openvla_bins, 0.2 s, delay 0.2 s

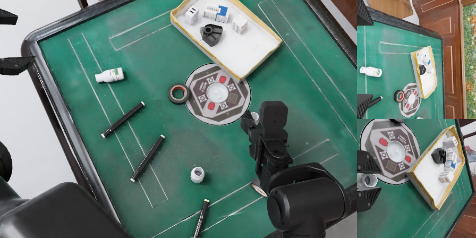R 200 -7 937, -2 -44 90, 100 -2 1, 25. L -333 -181 814, 71 -17 68, 46 85 -26, 108. Camera 968, 0 -32 -95

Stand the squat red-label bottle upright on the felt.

131 131 129 129 125 118 30 128 128 128 128 128 128 255
